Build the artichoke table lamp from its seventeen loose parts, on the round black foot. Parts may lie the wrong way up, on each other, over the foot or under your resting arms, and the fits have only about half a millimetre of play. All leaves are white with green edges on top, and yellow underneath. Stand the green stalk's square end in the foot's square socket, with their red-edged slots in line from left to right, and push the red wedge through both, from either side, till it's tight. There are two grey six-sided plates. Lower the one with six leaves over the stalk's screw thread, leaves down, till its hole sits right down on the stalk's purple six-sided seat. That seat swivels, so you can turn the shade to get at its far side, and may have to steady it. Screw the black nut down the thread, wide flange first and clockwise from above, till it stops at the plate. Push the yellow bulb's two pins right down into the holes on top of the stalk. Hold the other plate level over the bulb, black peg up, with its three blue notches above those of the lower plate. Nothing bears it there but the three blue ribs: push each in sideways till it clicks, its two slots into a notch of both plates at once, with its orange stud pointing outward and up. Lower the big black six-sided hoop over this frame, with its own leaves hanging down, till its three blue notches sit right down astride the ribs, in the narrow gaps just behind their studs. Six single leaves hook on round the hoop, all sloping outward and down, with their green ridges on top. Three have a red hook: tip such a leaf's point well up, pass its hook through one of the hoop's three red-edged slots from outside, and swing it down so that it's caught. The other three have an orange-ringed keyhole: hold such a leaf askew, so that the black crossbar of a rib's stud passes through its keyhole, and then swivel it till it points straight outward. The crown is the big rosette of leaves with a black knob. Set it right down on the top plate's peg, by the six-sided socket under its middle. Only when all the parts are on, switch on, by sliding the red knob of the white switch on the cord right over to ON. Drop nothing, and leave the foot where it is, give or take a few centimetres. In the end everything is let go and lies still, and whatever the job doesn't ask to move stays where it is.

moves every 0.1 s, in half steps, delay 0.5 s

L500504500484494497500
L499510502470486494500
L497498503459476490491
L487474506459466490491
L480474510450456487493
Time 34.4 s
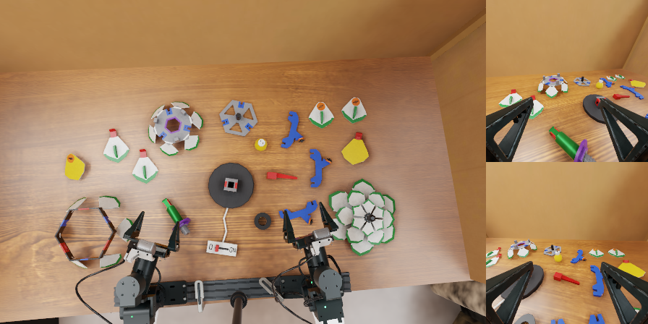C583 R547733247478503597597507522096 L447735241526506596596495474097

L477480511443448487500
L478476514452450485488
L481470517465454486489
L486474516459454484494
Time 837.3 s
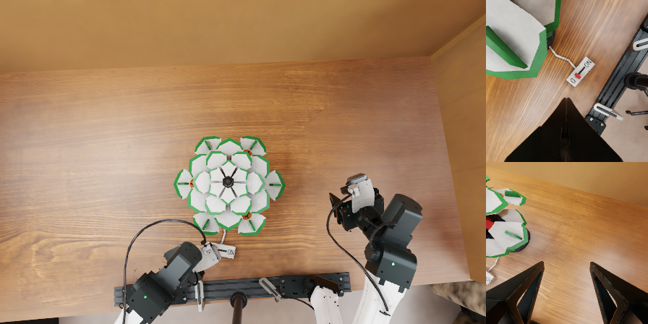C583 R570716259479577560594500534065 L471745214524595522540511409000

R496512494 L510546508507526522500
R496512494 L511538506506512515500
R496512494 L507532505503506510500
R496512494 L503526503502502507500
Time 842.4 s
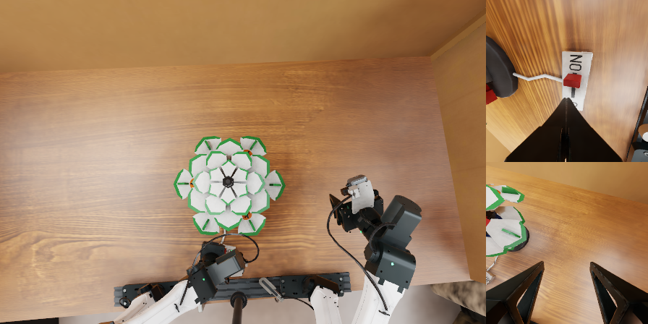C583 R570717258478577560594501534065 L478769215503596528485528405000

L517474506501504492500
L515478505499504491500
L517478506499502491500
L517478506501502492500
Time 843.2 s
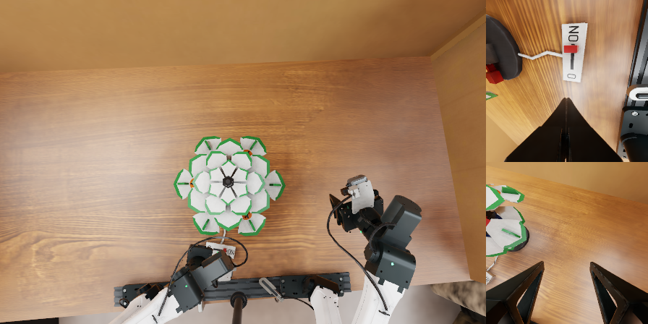C583 R570717258478577560594501534065 L472761214500596527483526405000

L517478506501502492500
L517478506501502492500
L517478506501502492500
L517478506501502492500
L514482503500502494500
L506490500
L502494501
L502496501
L502496501
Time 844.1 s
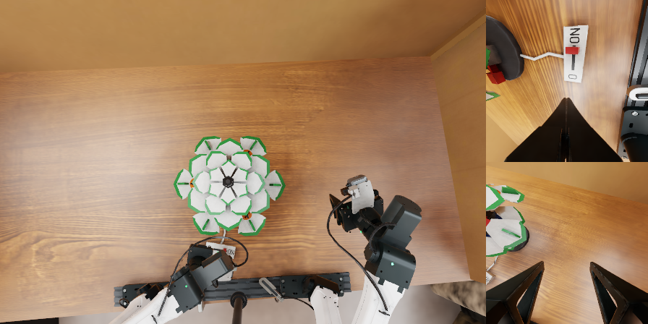C583 R570717258478577560594501534065 L473760214501596527484527405000

L502496501
L502496501
L502496501
L502496501
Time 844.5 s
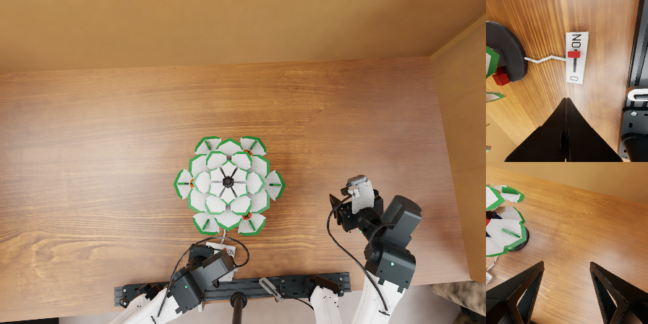C583 R570717258478577560594501534065 L474759214503596527483527405000

L500496500
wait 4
L487490502500492500514
L476480502500484500509
L461464501501472498506
L453454503501462496500
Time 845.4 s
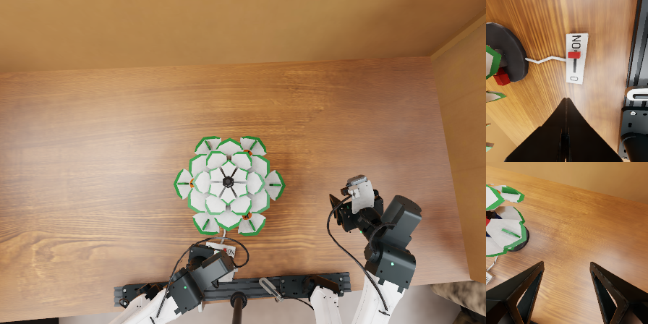C583 R570717258478577560594501534065 L474758214504596527484527405000

L451452506503456497506
L452454509505456498506
L461466510504462499525
L467474510504468499522
L476482509504476499524
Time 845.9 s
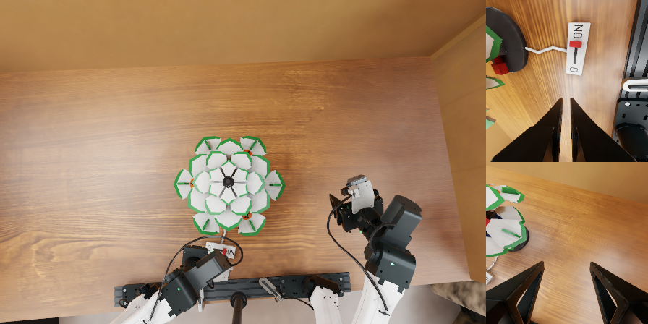C583 R570717258478577560594501534065 L468754214500597526491526404010

L480486508504480501515
L483488507504484501515
L485490507503486503508
L487494508503490503508
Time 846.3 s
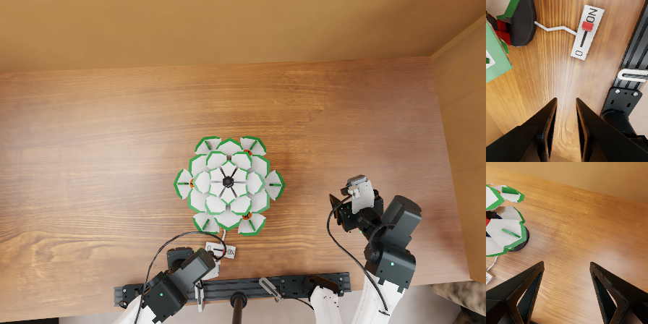C583 R570717258478577560594501534065 L461747213496597525511525404031

L489496507503492503505
L489496507503492503505
L492496506503494503500
L492496506506494502505
